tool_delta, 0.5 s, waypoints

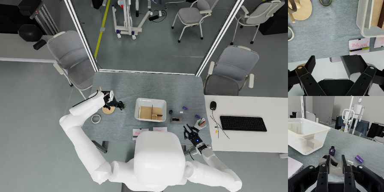R 373 1159 355, -41 19 89, 88 -16 44, 27. L -187 1016 439, 15 99 -6, 98 -16 -9, 88. Camera 1291, 2 88 48, 100 -2 0

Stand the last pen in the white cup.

R498359556558469475501 L500500500500500500501
